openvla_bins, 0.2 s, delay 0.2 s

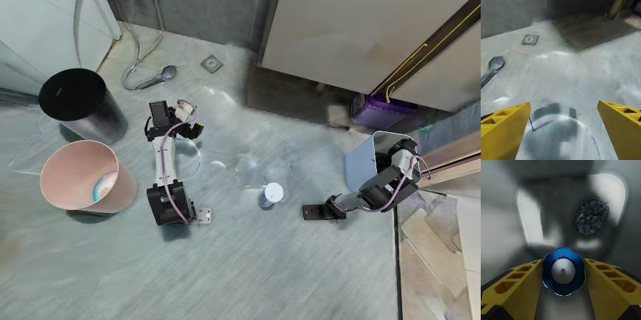R 597 36 1072, -4 23 97, -12 97 -23, 55. L -208 -167 947, 35 -37 86, 83 54 -11, 94. Camera 1045, 10 -34 -93

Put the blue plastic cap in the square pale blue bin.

127 130 135 128 126 128 94 128 128 128 128 128 128 254
